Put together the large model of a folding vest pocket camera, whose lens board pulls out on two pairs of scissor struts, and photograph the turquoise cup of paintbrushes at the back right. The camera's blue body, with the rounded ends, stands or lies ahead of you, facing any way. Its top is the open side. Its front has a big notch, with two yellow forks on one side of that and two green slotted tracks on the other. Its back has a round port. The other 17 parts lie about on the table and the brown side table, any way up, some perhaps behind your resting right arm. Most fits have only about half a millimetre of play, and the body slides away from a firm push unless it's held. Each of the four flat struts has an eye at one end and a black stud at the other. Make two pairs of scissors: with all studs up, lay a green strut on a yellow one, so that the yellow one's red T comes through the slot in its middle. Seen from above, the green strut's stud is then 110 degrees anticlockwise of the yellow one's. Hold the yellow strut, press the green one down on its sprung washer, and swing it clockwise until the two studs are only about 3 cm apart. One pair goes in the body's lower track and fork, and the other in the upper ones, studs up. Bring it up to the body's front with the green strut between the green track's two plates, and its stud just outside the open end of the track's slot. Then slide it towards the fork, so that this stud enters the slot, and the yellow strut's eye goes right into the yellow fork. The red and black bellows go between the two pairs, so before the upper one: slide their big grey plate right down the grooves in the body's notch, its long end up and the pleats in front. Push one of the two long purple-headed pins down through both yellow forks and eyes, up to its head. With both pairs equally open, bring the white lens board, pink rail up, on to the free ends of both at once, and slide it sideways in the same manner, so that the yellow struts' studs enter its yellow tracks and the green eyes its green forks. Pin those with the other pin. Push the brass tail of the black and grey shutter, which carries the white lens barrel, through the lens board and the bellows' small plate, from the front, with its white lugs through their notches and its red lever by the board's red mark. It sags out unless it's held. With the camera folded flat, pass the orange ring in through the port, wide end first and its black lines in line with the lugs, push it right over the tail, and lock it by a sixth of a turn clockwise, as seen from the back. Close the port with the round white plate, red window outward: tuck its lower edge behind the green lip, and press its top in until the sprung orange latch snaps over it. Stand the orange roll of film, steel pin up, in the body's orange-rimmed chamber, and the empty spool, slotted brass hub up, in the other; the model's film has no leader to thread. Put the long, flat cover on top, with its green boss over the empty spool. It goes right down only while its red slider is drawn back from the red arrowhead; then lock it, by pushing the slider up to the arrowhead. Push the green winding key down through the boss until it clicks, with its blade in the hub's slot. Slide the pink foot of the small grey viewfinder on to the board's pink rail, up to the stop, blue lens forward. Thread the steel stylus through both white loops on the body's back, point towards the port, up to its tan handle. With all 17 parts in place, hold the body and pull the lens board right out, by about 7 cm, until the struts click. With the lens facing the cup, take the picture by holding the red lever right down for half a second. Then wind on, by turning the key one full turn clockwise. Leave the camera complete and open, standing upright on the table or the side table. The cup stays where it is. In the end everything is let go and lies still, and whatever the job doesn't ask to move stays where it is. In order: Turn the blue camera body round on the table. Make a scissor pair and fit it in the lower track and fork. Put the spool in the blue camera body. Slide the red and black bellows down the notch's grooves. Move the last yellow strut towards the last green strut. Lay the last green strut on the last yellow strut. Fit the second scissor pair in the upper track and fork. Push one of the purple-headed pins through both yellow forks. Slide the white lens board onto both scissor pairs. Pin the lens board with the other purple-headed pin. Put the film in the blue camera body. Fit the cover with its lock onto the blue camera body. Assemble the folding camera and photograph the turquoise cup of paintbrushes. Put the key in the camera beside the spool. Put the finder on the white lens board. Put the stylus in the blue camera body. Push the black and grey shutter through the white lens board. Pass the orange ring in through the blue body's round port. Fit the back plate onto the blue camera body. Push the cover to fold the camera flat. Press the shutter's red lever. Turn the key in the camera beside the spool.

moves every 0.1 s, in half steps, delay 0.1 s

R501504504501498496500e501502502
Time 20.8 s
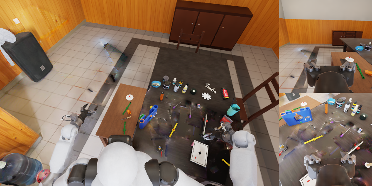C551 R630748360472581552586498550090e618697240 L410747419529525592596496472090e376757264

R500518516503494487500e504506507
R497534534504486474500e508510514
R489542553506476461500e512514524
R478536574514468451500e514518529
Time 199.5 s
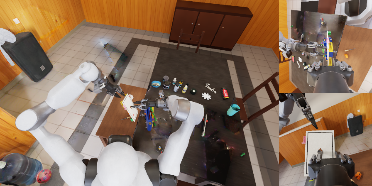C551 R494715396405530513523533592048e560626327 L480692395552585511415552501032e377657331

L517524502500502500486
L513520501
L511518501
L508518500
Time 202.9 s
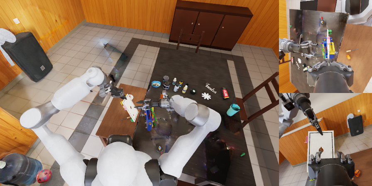C551 R500713395405529512522533592061e576629322 L486701396552585511415552502004e378660334

R513498503e538512486
R513498501e543514484
R511494503
R509496504
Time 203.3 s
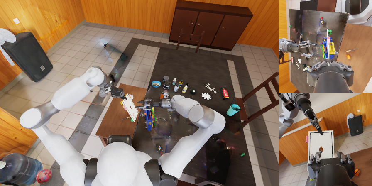C551 R502712395405529512522534592061e580630320 L486701396552585511415552502004e378660334

R511498503
R513498503e531512486
R513500501e536514486
R505496505
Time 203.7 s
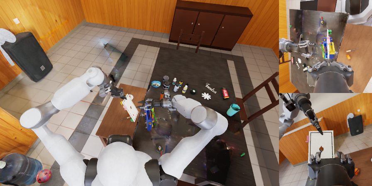C551 R503712395405530512522534592061e583631319 L486701396552585511415552502004e378660334

R503500503
R503502503
R503502503
R503502503
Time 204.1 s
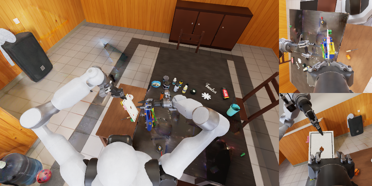C551 R503712395405529512522533592061e584632318 L486701396552585511415552502004e378660334

hold
hold
hold
hold
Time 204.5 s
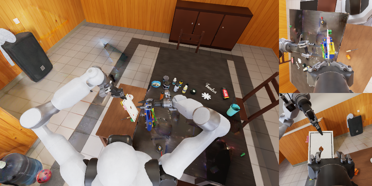C551 R504712395405530513523533592061e586632318 L486701396552585511415552502004e378660334

hold
R549488537504510499500e510502491
R641464595508530498500e530508473
R671456608510536497500e536510470
R602474558508520498500e520506482
R526494514
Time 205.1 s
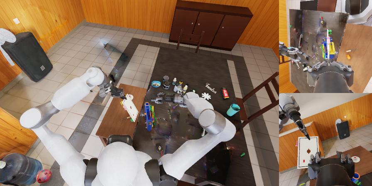C551 R526706410409530529538529588061e590633314 L486701396552585511415552502004e378660334

hold
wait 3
L506506500493496498496e503502505
L521522503475484492496e513506517
L541546508452470484496e526514535
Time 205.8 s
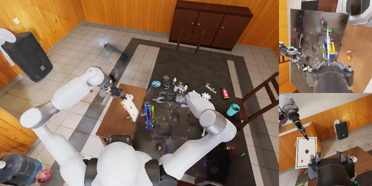C551 R528706411409530530538528588061e590634314 L487701396553584509416554498004e378660335

L554570517435458482496e533522547
L557582526425448483496e541530555
L556590531420444486496e544536557
L547592535421446492496e545540554
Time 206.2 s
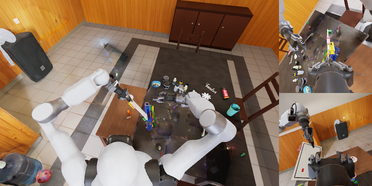C551 R528706411409530530538528588061e590634314 L498713399564576489432551447004e385664343

L538588533431452498496e544540548
L528572528446462500496e534534536
L517548518467478500496e523522523
L508522508487492499496e511510510
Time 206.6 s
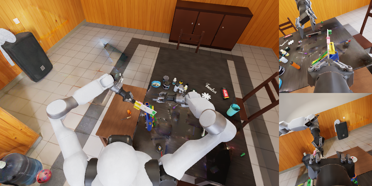C551 R528706411409530530538528588061e590634314 L505728404571567479455520413004e392671351

L503504503
hold
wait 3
R498504494501502496500e498494492
R495518481506502484500e491482473
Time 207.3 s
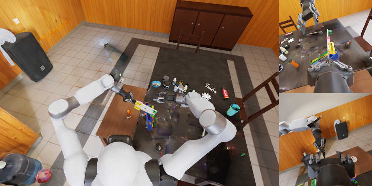C551 R528706411410530531539528588061e590633313 L506730405572566478457518412004e393672352

R490530463513500472500e485468452
R489536449519500464500e480460433
R490532440525500460500e476458417
R489524437528500464500e476460409
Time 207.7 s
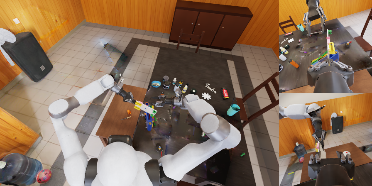C551 R528713404419546536544508589061e587627304 L506730405572566478457518412004e393672353

R490514440529498470500e477470413
R491508449523498477500e481478428
R491502467515498488500e488488454
R493502483505500495500e497496480
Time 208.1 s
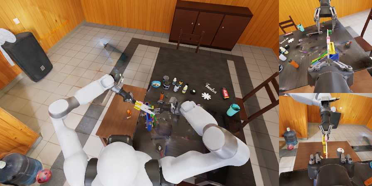C551 R526715394429553545543482589061e583621289 L506730405572566478457518412004e393672353

R498502494
hold
hold
hold
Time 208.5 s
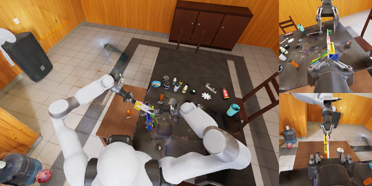C551 R526715393430554546543481588061e582621287 L506730405572566478457518412004e393672353

R492504502500500500460
R489508505500500500460
R489510505498498501462
R492506502500498500481
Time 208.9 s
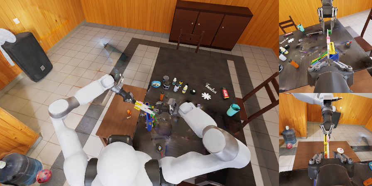C551 R525717394429554546542481589021e582621288 L506730405572566478457518412004e393672353

R493504506500500500492
R491506504
R491508504
R493506504
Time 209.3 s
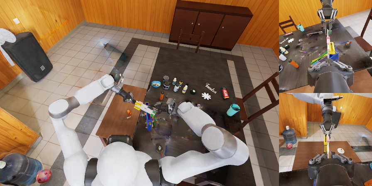C551 R523717395429554546542481588014e582621290 L506730405572566478457518412004e393672353

R493506504
R493506504
R493506504
R493504504
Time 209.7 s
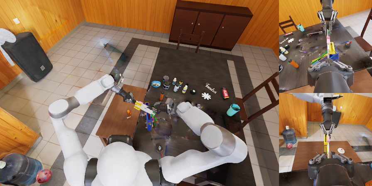C551 R522718396430554546542481588014e582621291 L506730405572566478457518412004e393672353

R493504504
R491504504
R491506504
R493506504
